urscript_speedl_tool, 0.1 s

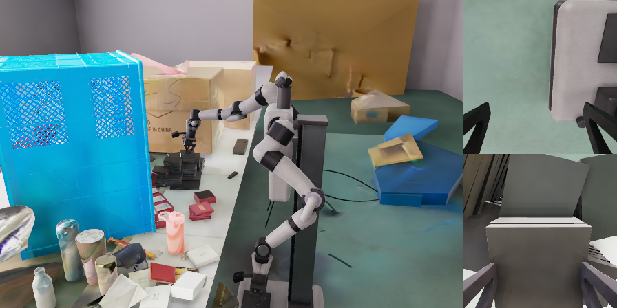R -264 750 2106, -21 98 -4, -22 -1 97, 73. L 110 1117 1282, -7 100 1, 16 0 99, 89. Base. Camera 891, 0 34 94, 100 0 0

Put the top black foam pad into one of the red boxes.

speedl(in_tool([-0.006, -0.010, 0.001, 0.02, -0.02, -0.04]), a=5) # right
rq_move(62) # right
speedl(in_tool([0.000, 0.000, 0.000, 0.00, 0.00, 0.00]), a=5) # left
rq_move(3) # left
set_base([0.000, 0.000, 0.00])
